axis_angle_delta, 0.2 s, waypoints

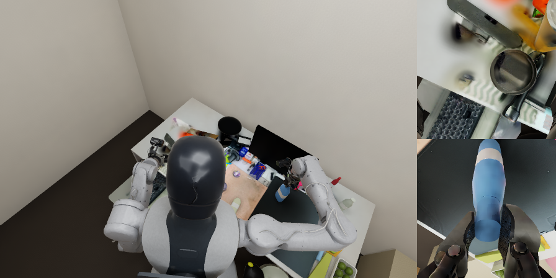R 341 -486 200, 0 1 -100, 35 -94 -1, 24. L 459 241 231, 80 -12 -58, -16 -99 -2, 121. Camera -171 -49 1332, 57 3 -82, 9 -100 3

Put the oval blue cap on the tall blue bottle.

right position: 0.1 -0.3 -0.6; rotation: -0.17 -0.92 0.35 0.2; gripper: 0.0
